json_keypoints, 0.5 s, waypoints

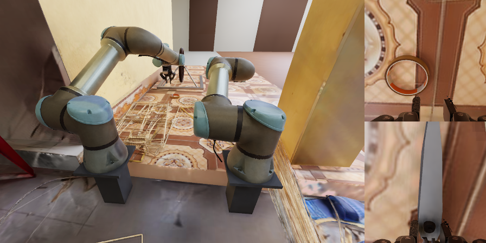R 983 -267 31, 33 4 -94, -13 99 0, 26. L 933 167 163, 36 0 -93, 1 100 0, 28. Camera -411 -57 531, 87 7 -50, 8 -100 0
{"right": {"points": [942.9, -271.7, 144.4, 986.1, -289.6, 31.5, 980.0, -244.2, 31.3]}, "left": {"points": [889.8, 167.5, 275.2, 933.5, 191.0, 163.4, 933.2, 143.0, 163.5]}}

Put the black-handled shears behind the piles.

{"right": {"points": [942.3, -271.5, 136.2, 987.1, -301.2, 23.3, 977.7, -232.0, 23.0]}, "left": {"points": [889.9, 167.2, 275.1, 933.3, 191.2, 163.1, 933.2, 142.8, 163.2]}}
